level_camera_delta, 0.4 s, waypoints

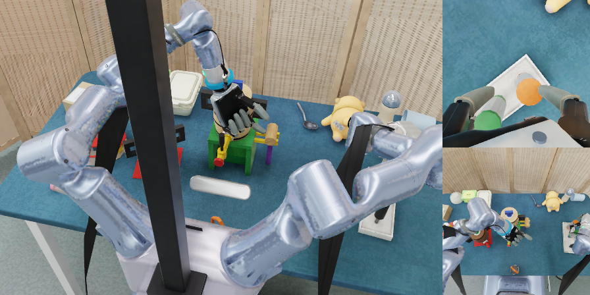R 472 884 846, -16 96 24, 84 1 54, 49, tips 3 65 133, 5 135 140, -7 87 84, -25 86 81, -44 91 80. L 105 733 779, 82 17 -54, -3 96 26, 49, tips -1 59 137, 1 129 145, 11 83 87, 29 84 82, 48 90 80. Camera 1050, 0 72 69, 100 0 0

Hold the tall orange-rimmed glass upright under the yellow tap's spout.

R524511493498508498507t500501500i500499500 L500500500500500500507t500501500i500499500
